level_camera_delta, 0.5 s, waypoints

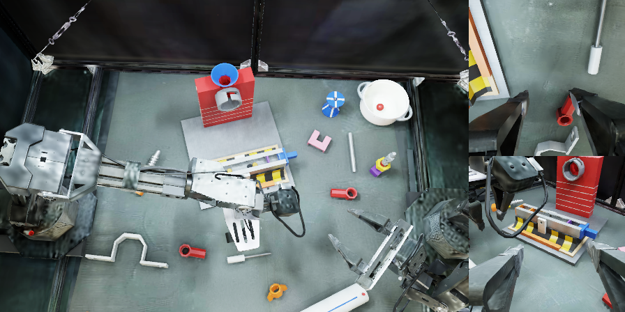R 216 781 149, -77 6 64, 64 -3 77, 60. L -6 853 168, -6 100 -1, 20 0 -98, 39. Camera 943, 0 93 36, 100 0 0

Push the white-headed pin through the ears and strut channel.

R500500500500500500500 L510524430499502500499
